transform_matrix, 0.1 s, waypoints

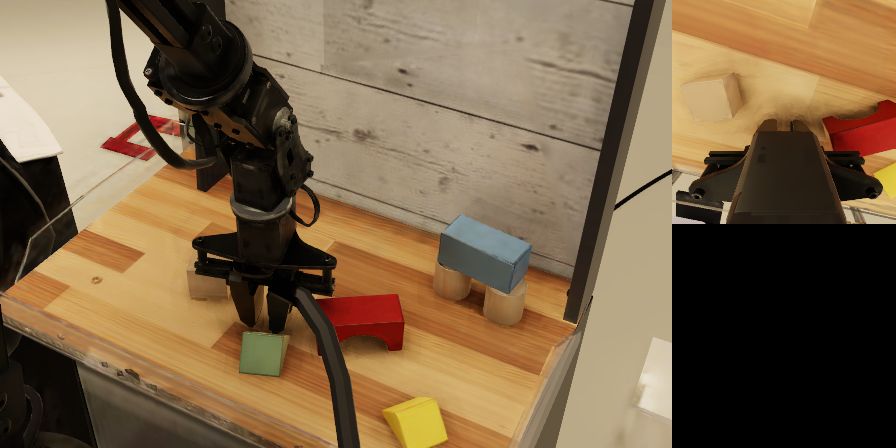R 248 25 20, 1 1 -100, 28 -96 -1, 10. Camera -124 -241 456, 69 38 -62, 49 -87 0
matrix: 0.961 0.276 0.005 0.248 0.276 -0.961 0.011 0.025 0.008 -0.009 -1.000 0.020; gripper: 0.010

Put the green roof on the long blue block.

matrix: 0.979 0.203 0.013 0.238 0.203 -0.979 0.008 0.019 0.014 -0.005 -1.000 0.022
